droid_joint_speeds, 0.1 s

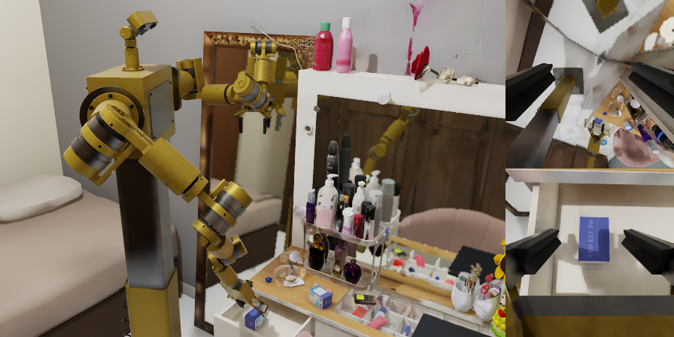R joints -44 76 -19 -62 20 22 54, 351 -108 82, 27 49 -83, 88 -48 0, 84. L joints -7 107 -129 -107 120 135 1, 285 491 557, -1 1 -100, 100 0 -1, 91. Camera 479 -1436 1104, -9 93 -34, 99 10 0

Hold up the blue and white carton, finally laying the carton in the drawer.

[0.13, -0.48, 0.49, -0.96, 0.35, 0.62, -0.61, 0.08, 0.00, 0.00, 0.00, 0.00, 0.00, 0.00, 0.00, 0.00]
